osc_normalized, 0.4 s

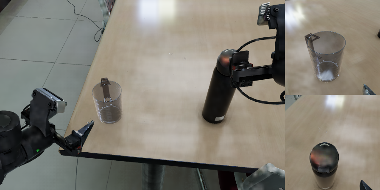R 354 -201 272, 82 29 -49, 34 -94 0, 88. L 277 168 110, 86 -43 -27, -45 -89 0, 87. Camera -62 -50 599, 66 11 -75, 17 -99 0

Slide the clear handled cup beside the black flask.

done
